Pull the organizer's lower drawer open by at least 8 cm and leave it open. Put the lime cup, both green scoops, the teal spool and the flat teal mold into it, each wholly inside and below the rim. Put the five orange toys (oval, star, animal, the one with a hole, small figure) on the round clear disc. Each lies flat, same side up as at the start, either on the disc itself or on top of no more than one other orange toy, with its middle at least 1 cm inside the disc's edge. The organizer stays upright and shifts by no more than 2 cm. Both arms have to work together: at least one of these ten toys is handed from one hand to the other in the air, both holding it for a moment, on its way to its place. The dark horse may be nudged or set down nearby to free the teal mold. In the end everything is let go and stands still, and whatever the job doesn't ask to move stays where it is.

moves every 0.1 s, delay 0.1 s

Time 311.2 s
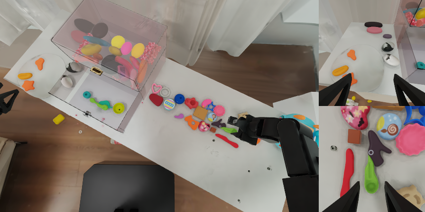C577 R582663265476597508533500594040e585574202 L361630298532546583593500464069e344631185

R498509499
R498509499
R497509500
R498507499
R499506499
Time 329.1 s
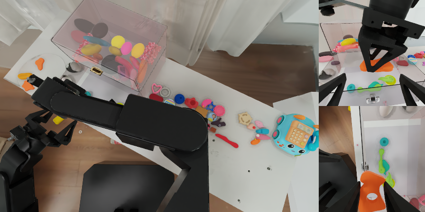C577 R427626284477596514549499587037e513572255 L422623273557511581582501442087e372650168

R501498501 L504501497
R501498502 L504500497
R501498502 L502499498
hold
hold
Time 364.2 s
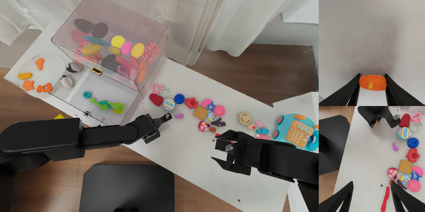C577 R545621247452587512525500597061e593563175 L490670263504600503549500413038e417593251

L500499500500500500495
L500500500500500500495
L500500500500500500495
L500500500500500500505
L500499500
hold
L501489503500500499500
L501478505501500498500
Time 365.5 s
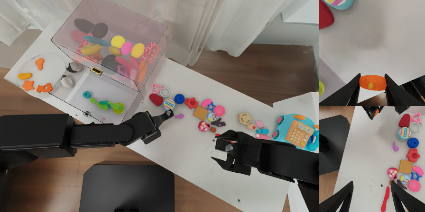C577 R545621247452587512525500597061e593563175 L490652263507600503551499414038e412584254

L482437491505500493500e468456508
L471448496506498493500e461458505
L461458506510497495500
L445480513509493495500
L439490519510491494500
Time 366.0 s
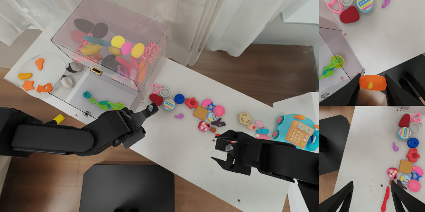C577 R545621247452587512525500597061e593563175 L479629263516598513557502418038e395569256

L434494523510490494500
L433496523510490494500
L434497523510489494500
L434500521509489494500
L434500521509489494500
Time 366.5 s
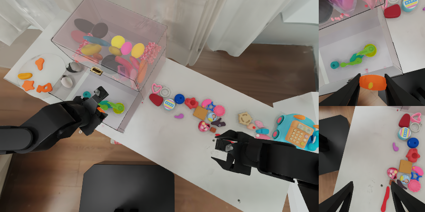C577 R545621247452587512525500597061e593563175 L446626278522591536574508433038e363569247

L433499521510488494500
L433498522510488494500
L434499521509489495500
L433498523510488495500e456513458
L431498525510486495500e461514458
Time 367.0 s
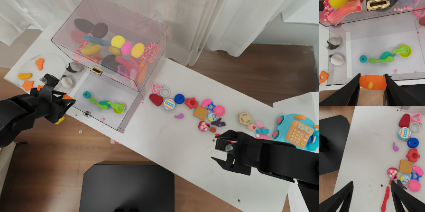C577 R545621247452587512525500597061e593563175 L417624289524580555585510448038e339571231

L428502526509485494500
L426500527509485495500
L425500527509485495500
L425500527509485495500
L428508526507486496500
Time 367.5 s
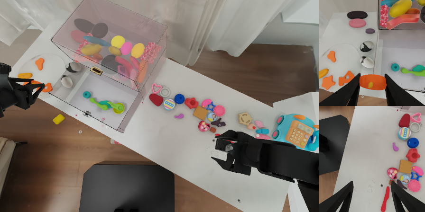C577 R545621247452587512525500597061e593563175 L391624301521567571594507466038e327575216

L432512527508486496500e491513481
L445528529506488497500e500522493
L455542529504490497500
L467553532503491499500
L479558533503493498500
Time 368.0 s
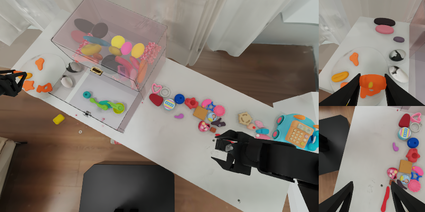C577 R545621247452587512525500597061e593563175 L366634316513556582598503483038e326582212

L484557530502495499500
L480554526501494500500
L482546520500495501500
L487543515498496502500e525524515
L491535509499498502500e520521510
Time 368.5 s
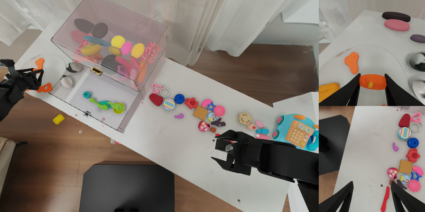C577 R545621247452587512525500597061e593563175 L363658330511552585599501487038e339595223

L492529505
L491519501
L491511500
L496506498
L499505498
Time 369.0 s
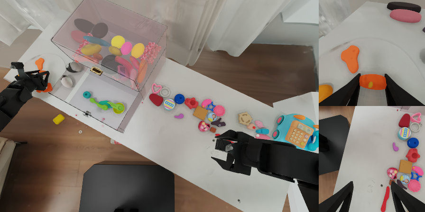C577 R545621247452587512525500597061e593563175 L361665332509551585599500490038e345600227

L500504498
L500503498
L500503498
L500503498
L500502498
hold
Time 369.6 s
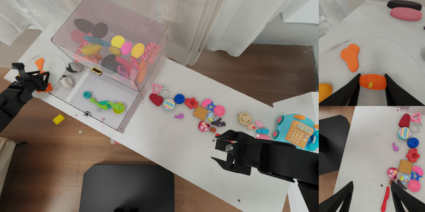C577 R545621247452587512525500597061e593563175 L361666332509552585599501489038e345600227

hold
hold
hold
L499500500500500500517
L499500500500500500517
L499500500500500500512
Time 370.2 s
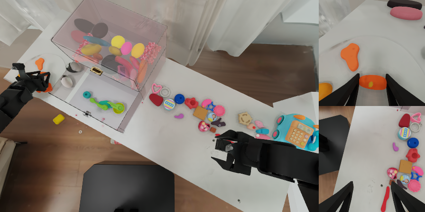C577 R545621247452587512525500597061e593563175 L361667331509552585599501489047e345600226

hold
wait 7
L498489503501500500500
L498479505502500499500
L500470503
L497463500
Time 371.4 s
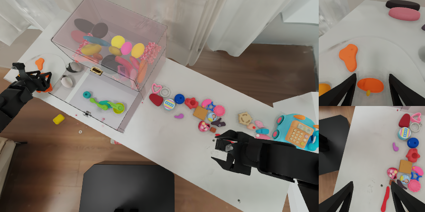C577 R545621247452587512525500597061e593563175 L362665331510552585599500488053e343600225

L497460487502500500538
L500459475501500500538
L505456464500502499525
L506457459500503498506
L508466467500504498500e475488469
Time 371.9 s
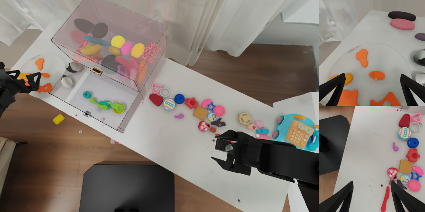C577 R545621247452587512525500597061e593563175 L358649321506553585600502491090e332592216

L508475477501503498500e484493477
L506487489
L508496494
L500500497
L498501497
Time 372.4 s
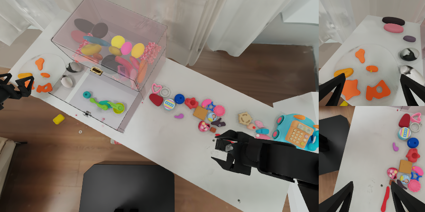C577 R545621247452587512525500597061e593563175 L360640314509551585599501489090e325589208

L498501497
L498501497
L499500498
hold
hold
hold
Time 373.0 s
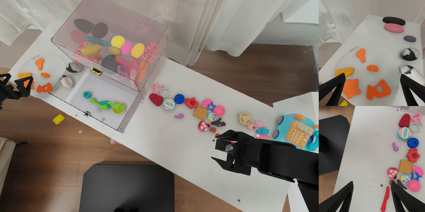C577 R545621247452587512525500597061e593563175 L360640314509551585599500489090e325589208

hold
hold
hold
hold
hold
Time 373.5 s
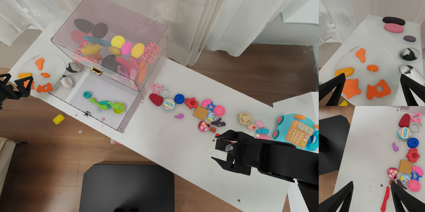C577 R545621247452587512525500597061e593563175 L360640314509552585599500489090e325589208

hold
hold
hold
hold
hold
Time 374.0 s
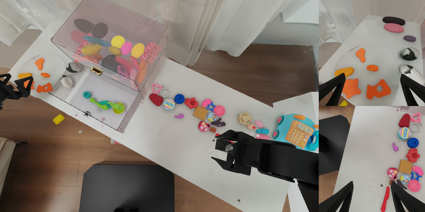C577 R545621247452587512525500597061e593563175 L360640314509552585599500489090e325589208

hold
hold
hold
hold
hold
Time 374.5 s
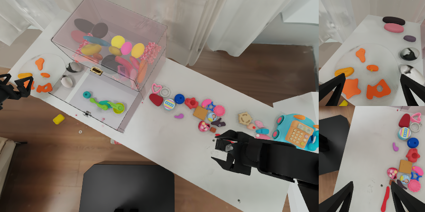C577 R545621247452587512525500597061e593563175 L360640314509552585599500489090e325589208

done
